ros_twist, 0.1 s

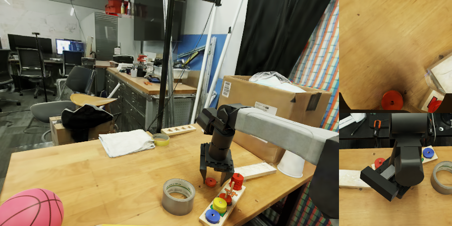R 475 -3 18, 25 -22 -94, -62 -78 1, 52. Camera 139 409 409, 80 -51 -32, -51 -85 10

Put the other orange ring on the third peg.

twist: {linear: {x: 0.004, y: -0.002, z: -0.003}, angular: {x: 0.00, y: 0.00, z: 0.00}}
gripper: {position: 0.051}
